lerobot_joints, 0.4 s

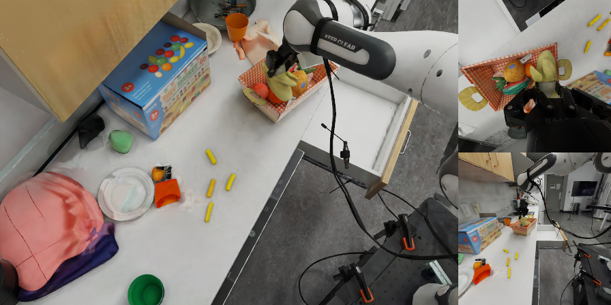R joints 6 32 -21 -83 26 120 -10, 741 -78 157, 18 18 -97, 19 96 22, 45. Camera 348 439 906, 34 -29 -89, -65 -76 0
{"j1.pos": 6.4, "j2.pos": 32.0, "j3.pos": -20.7, "j4.pos": -82.9, "j5.pos": 26.5, "j6.pos": 119.8, "j7.pos": -10.3, "grip.pos": 52}

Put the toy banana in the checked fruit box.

{"j1.pos": 3.9, "j2.pos": 38.9, "j3.pos": -17.8, "j4.pos": -77.2, "j5.pos": 29.3, "j6.pos": 119.7, "j7.pos": -15.5, "grip.pos": 8}
